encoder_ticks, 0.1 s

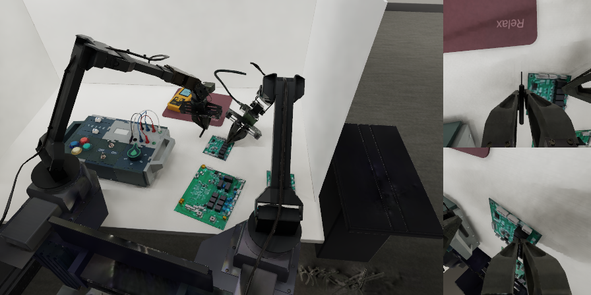R joints 12 53 -13 36 76 -14, 400 -76 24, -44 51 -74, 3 -82 -58, 0. L joints -33 35 2 -1 43 -30, 414 22 58, 13 -11 -99, -6 -99 10, 6. Camera -368 -282 819, 66 20 -72, 29 -96 0
2186,2650,1894,2458,2913,1885,0,1674,2443,2066,2033,2542,1706,6

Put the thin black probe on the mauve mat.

2188,2633,1903,2454,2915,1896,0,1720,2479,1963,2049,2602,1727,0
